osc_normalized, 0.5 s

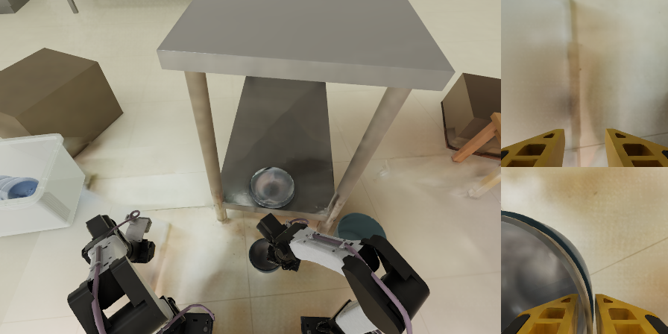R 202 -80 195, 15 -3 -99, -36 -93 -3, 10. L 207 368 229, 36 -2 -93, -3 -100 1, 26. Camera -75 19 1036, 62 2 -79, 3 -100 0

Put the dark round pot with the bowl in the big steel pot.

[-0.018, -0.392, 0.099, -0.020, 0.028, -0.052, 1.00, 0.000, 0.000, 0.000, 0.000, 0.000, 0.000, 0.43]
